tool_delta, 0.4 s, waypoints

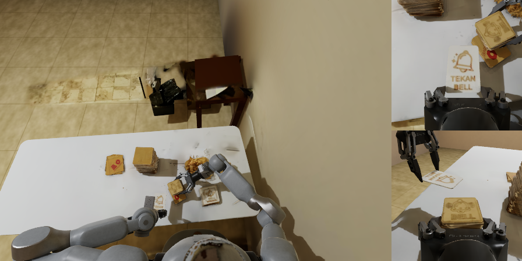R -98 1207 282, -80 50 -33, -38 0 92, 79. L -189 1173 154, 2 97 26, 100 0 -8, 72. Camera 1274, 1 88 48, 100 -1 0

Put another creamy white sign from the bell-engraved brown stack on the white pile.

R489483509500500500459 L500500500500500500459
